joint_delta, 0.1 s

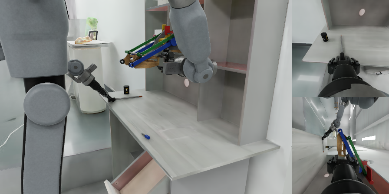R joints 28 58 -116 80 -29 32 63, 470 10 284, -1 100 -2, 3 2 100, 41. L joints 112 -58 -44 -113 -39 29 -7, 345 393 10, 68 4 -73, 6 -100 0, 34. Camera 25 -881 410, 38 88 -28, 92 -40 0

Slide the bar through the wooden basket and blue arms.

R500500500500500500500459 L498511508501487501487466
